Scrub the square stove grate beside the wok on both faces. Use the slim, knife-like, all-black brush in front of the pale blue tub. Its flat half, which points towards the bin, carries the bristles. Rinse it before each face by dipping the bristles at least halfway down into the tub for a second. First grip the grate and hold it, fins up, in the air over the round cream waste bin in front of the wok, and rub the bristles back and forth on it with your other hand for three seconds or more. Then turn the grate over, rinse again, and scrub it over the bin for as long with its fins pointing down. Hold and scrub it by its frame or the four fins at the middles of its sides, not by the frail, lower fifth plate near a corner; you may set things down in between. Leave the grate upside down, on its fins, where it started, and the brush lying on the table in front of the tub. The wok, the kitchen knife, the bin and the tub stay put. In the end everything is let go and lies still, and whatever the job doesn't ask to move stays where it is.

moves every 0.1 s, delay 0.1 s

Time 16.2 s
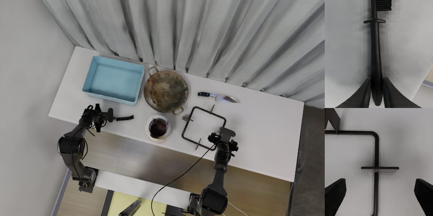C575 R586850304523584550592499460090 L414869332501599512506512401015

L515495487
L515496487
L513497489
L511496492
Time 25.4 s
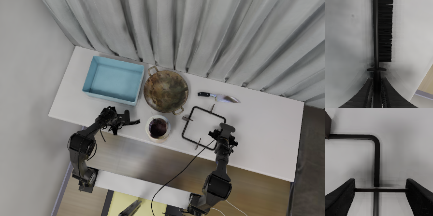C575 R590861312522583551592499461066 L436870327502600501510501401011

L500505498
R500501499 L500505498
R500501498 L500505498
L500505498
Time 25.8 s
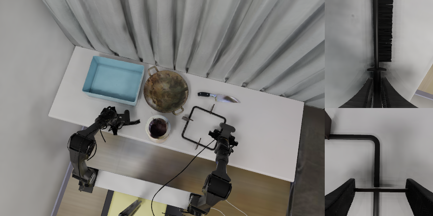C575 R590861312523583551592499460066 L436870327502600501510501401011

R499492498 L500494498501500499490
R499483498 L500483497503500499490
R498466499499499501490 L500462497507500497490
R499449501500496501490 L500441499511500495490
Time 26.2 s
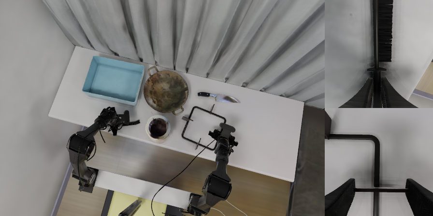C575 R589860311521584549592499461066 L436867326504600504510504401011

R501435507502493500490 L500429500514501494490
R505424515506491499490 L499427499513501494490
R505418520509491499490 L497435513514503496490
R504417520510491500490 L496442529515505497490
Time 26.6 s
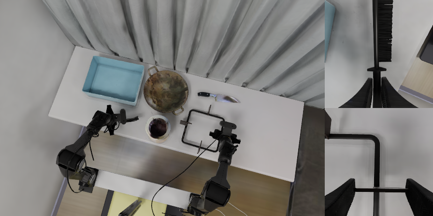C575 R588849311515587547596497473066 L436848326509598517511516402011

R498426516509492501490 L496458544515506498490
R494433513508493502490 L496471548514506500490
R491438511507493502490 L496480549512507501490
R493450508507497502490 L498487536509505501490
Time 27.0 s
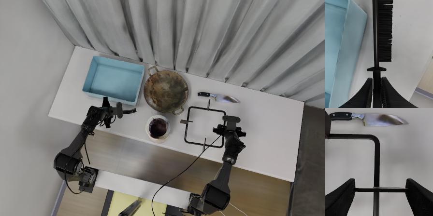C575 R589833316509586550599497486066 L434837337511595528506528404011

R488450507507497502490 L499488539510505500490
R483449508508497503490 L499488544511505500490
R477444509508495503490 L498487552513506501490
R481451508508497503490 L500487540511505500490
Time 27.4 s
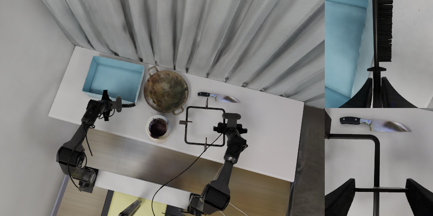C575 R587826317506586550600497493066 L432837348511594532500532405011

R474454508508496503490 L500486541511505500490
R468457508508495503490 L499484545512505500490
R462455508508493503490 L498483553513506500490
R470458506508496504490 L500482541512504499490
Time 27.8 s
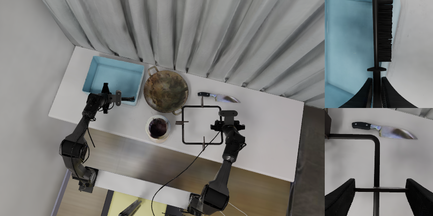C575 R581821320502586551600497500066 L431838359511593536494537407011

R470462506508496504490 L500481541512504499490
R466465506508495504490 L500480545513505499490
R460466508508494504490 L499478553515506499490
R467466506508496504490 L500478541513504499490
